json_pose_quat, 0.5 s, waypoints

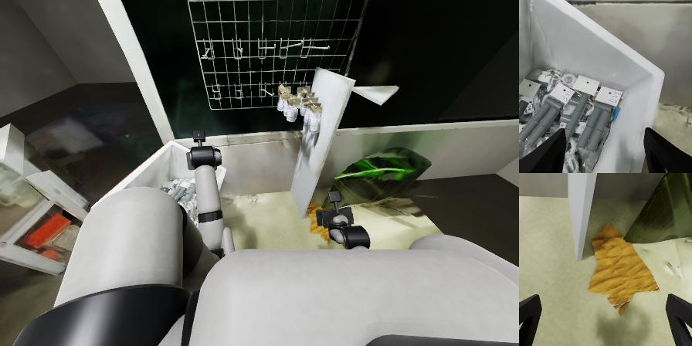R 419 -249 395, 73 -14 -67, -1 -98 20, 89. L 560 305 569, 68 35 -64, 33 -93 -16, 54. Base. Camera 63 61 1001, 70 0 -71, 0 -100 0
{"right": {"position": [0.419, -0.249, 0.395], "rotation": [0.093, 0.912, 0.036, 0.398], "gripper": 0.089}, "left": {"position": [0.560, 0.305, 0.569], "rotation": [0.144, -0.898, -0.120, -0.398], "gripper": 0.054}, "base": [0.000, 0.000, 0.000]}

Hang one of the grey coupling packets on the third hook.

{"right": {"rotation": [0.092, 0.913, 0.036, 0.397]}, "base": [0.019, 0.017, -0.044]}
